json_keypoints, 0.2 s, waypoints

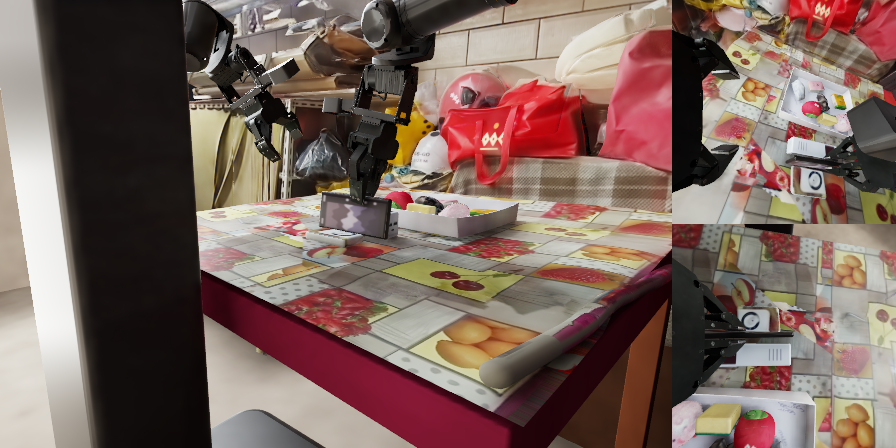R 276 -46 79, -13 17 -98, 99 -1 -13, 14. L 315 188 151, 50 -27 -82, -86 -25 -44, 96. Camera -368 -541 203, 74 64 -21, 66 -75 0
{"right": {"points": [291.1, -65.6, 195.9, 259.1, -45.4, 80.8, 292.5, -45.7, 76.3]}, "left": {"points": [254.8, 220.4, 250.1, 264.5, 173.2, 125.8, 364.8, 201.9, 177.0]}}

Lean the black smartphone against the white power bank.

{"right": {"points": [289.1, -64.8, 191.5, 263.9, -44.8, 75.5, 283.8, -44.9, 72.9]}, "left": {"points": [254.8, 220.3, 250.0, 264.3, 172.9, 125.7, 364.8, 201.7, 177.1]}}
